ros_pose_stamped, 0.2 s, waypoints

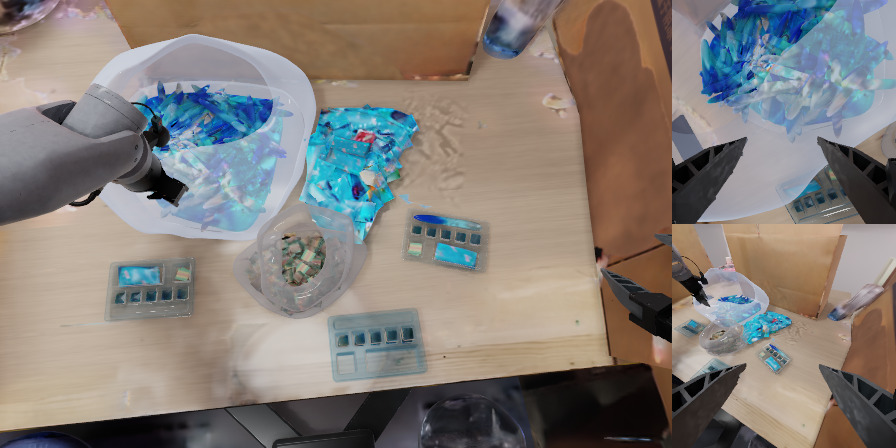R 251 -394 330, 74 31 -59, 40 -92 2, 82. L 521 241 117, 25 9 -96, -53 -82 -21, 82. Camera 94 -31 848, 41 -4 -91, -10 -99 0
right_pose: {position: {x: 0.2514, y: -0.3940, z: 0.3297}, orientation: {x: -0.872, y: -0.187, z: -0.445, w: 0.083}}
right_gripper: {position: 0.0822}
left_pose: {position: {x: 0.5209, y: 0.2406, z: 0.1171}, orientation: {x: -0.948, y: 0.290, z: -0.110, w: 0.079}}
left_gripper: {position: 0.0817}

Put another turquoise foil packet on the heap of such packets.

left_pose: {position: {x: 0.4936, y: 0.2524, z: 0.1169}, orientation: {x: -0.969, y: 0.226, z: -0.083, w: 0.058}}
left_gripper: {position: 0.0826}
